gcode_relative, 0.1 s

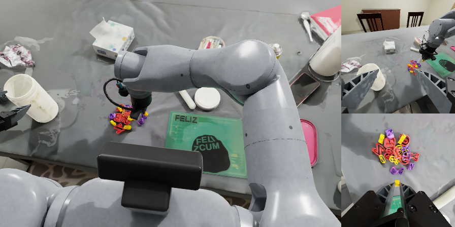R 370 111 79, -1 0 -100, 98 -18 -1, 9. L 253 403 305, 75 -31 -59, -37 -93 1, 83. Camera 5 -28 864, 42 5 -90, 12 -99 0

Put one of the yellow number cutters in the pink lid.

T1 G91 G1 X-1.0 Y-1.2 Z-0.4 A-0.2 B0.3 C-0.3 S5.7
